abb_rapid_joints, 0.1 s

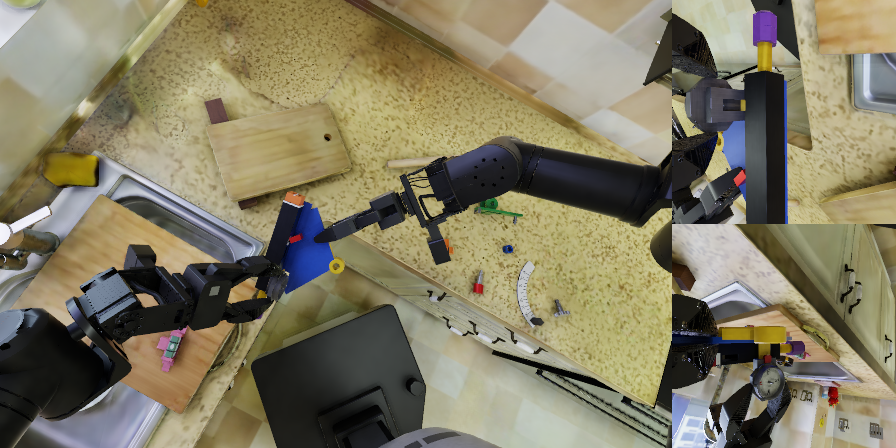R joints -94 -44 119 -85 44 -37 -27, 435 -15 155, -1 91 -40, -22 39 89, 6. L joints -113 54 -139 -97 -149 36 38, 379 95 171, -16 -71 -69, 70 -57 43, 54. Camera 363 79 799, 13 -20 -97, -36 -92 14
T_ROB_R: MoveAbsJ [-93.9,-44.1,119.3,-85.1,44.3,-36.8,-27.2], vmax, fine, tool0;
T_ROB_R: g_MoveTo 6.0;
T_ROB_L: MoveAbsJ [-112.8,53.6,-139.1,-97.4,-149.2,35.5,38.0], vmax, fine, tool0;
T_ROB_L: g_MoveTo 53.9;

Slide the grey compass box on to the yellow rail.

T_ROB_R: g_MoveTo 0.0;
T_ROB_L: MoveAbsJ [-112.2,53.2,-139.0,-96.7,-149.3,35.8,37.6], vmax, fine, tool0;
T_ROB_L: g_MoveTo 13.2;
